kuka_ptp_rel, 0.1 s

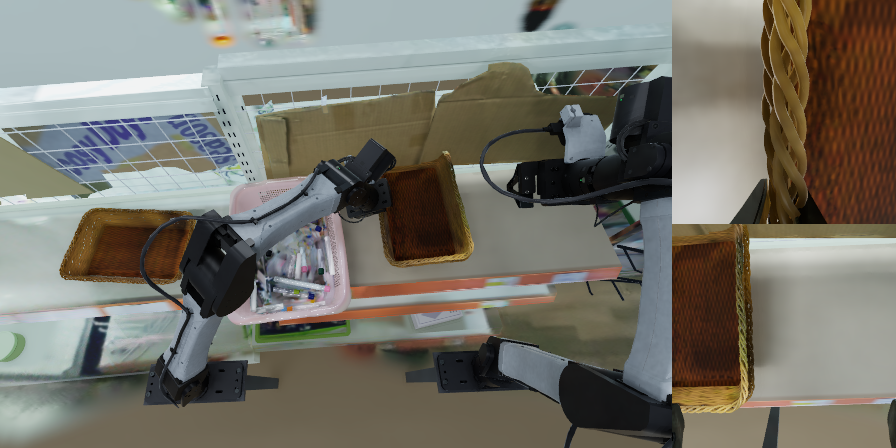R joints -12 76 97 -84 -7 -12, 271 -350 314, 48 1 -88, 3 -100 0, 98. L joints -47 130 110 -41 6 -53, 368 -109 90, 26 -42 -87, 2 -90 44, 13. Camera -16 -4 790, 44 0 -90, -4 -100 -2

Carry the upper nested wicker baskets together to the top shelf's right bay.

L: PTP_REL {A1 -0.05, A2 -0.02, A3 -0.14, A4 0.09, A5 0.04, A6 -0.03}
L: GRIP(0.0)
